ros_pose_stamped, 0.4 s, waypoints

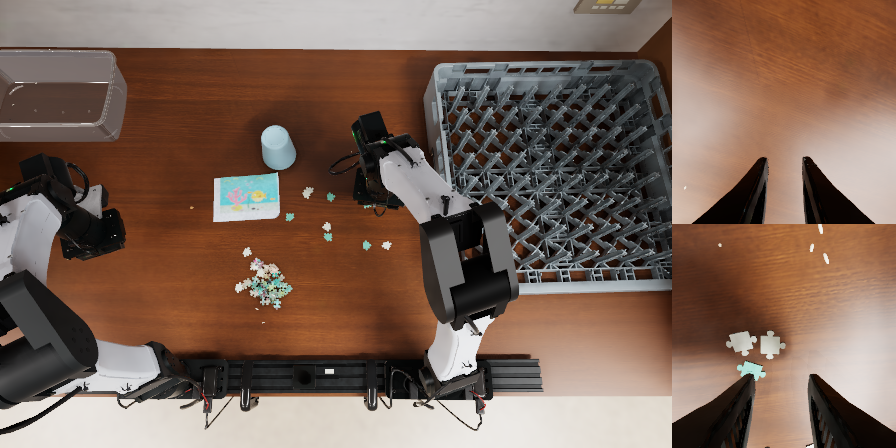R 362 -145 34, 10 -5 -99, -16 -99 3, 35. L 245 378 71, 0 1 -100, 35 -94 -1, 23. Camera 32 -45 885, 30 -1 -95, 0 -100 1
right_pose: {position: {x: 0.3616, y: -0.1448, z: 0.0338}, orientation: {x: 0.995, y: -0.079, z: 0.054, w: 0.021}}
right_gripper: {position: 0.0354}
left_pose: {position: {x: 0.2454, y: 0.3784, z: 0.0714}, orientation: {x: -0.984, y: -0.176, z: 0.000, w: 0.007}}
left_gripper: {position: 0.0235}

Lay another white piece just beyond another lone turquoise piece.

right_pose: {position: {x: 0.2737, y: -0.1612, z: 0.0469}, orientation: {x: 0.999, y: 0.047, z: 0.002, w: 0.005}}
left_pose: {position: {x: 0.2453, y: 0.3782, z: 0.0712}, orientation: {x: -0.984, y: -0.176, z: 0.000, w: 0.007}}
